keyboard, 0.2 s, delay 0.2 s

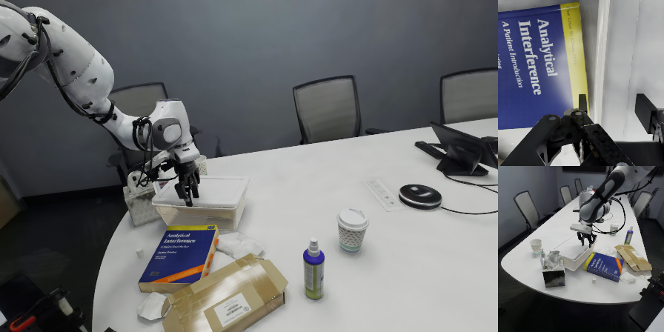R -255 511 779, 0 100 -6, 22 6 97, 52. Camera 648, -5 46 89, 99 11 0

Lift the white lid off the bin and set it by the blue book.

> f1 x1
